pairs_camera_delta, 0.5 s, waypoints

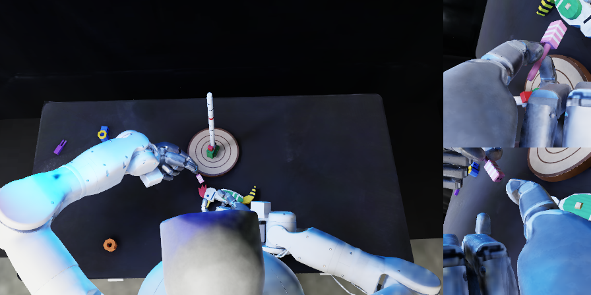R -24 142 1128, -52 -77 37, 85 -48 19, 35, tips -49 -72 202, -46 -116 202, -26 -75 100, -5 -78 94, 13 -85 83. L -70 66 1158, 83 51 23, -24 -5 97, 2, tips -37 90 189, -38 99 190, -25 76 99, -4 79 94, 15 84 84. Camera 1231, -1 -36 -93

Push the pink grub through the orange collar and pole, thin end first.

R: position x=+4 y=+4 z=-9 rotation rx=+5.1 ry=-2.4 rz=+0.2 grip=+2 thumb thumb_x=+0 thumb_y=+0 thumb_z=+0 index index_x=+0 index_y=+1 index_z=+0 little little_x=+0 little_y=+0 little_z=+0 | L: position x=+7 y=+7 z=-13 rotation rx=-3.9 ry=+1.8 rz=-1.2 grip=-2 thumb thumb_x=+0 thumb_y=+0 thumb_z=+0
